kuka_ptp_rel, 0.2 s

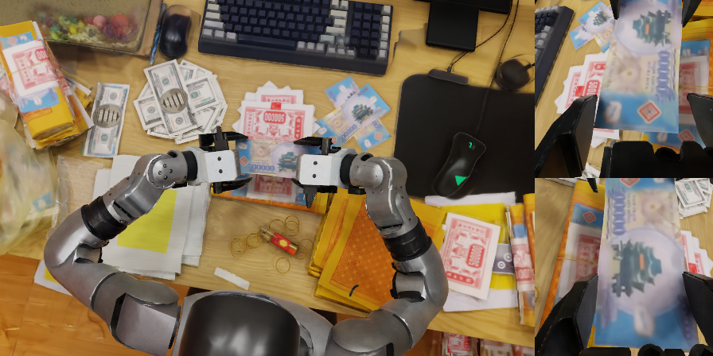R joints -44 -39 24 -11 2 27 68, 291 -22 104, 14 73 -67, 94 11 32, 59. L joints -29 62 -20 -30 -28 35 -40, 279 70 107, 39 -71 -59, -92 -24 -31, 66. Camera 80 -8 944, 20 4 -98, 19 -98 0

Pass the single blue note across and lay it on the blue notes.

R: PTP_REL {A1 0.06, A2 0.05, A3 0.05, A4 0.08, A5 -0.04, A6 -0.06, A7 -0.18}
R: GRIP(48.3)
L: PTP_REL {A1 -0.01, A2 -0.09, A3 -0.15, A4 0.04, A5 0.23, A6 -0.23, A7 0.00}
L: GRIP(81.4)
